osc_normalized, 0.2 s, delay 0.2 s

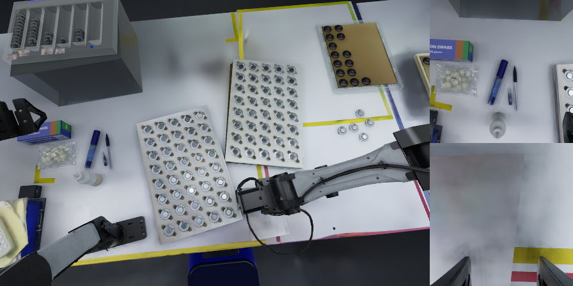R -1 -160 20, 0 -3 -100, 100 -9 0, 51. L 280 379 319, 47 -1 -88, -1 -100 1, 98. Camera 3 2 743, 28 -6 -96, -24 -97 -1

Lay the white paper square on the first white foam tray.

[-0.001, -0.002, -0.023, 0.000, 0.000, 0.000, -0.03, 0.000, 0.000, 0.000, 0.000, 0.000, 0.000, -1.00]
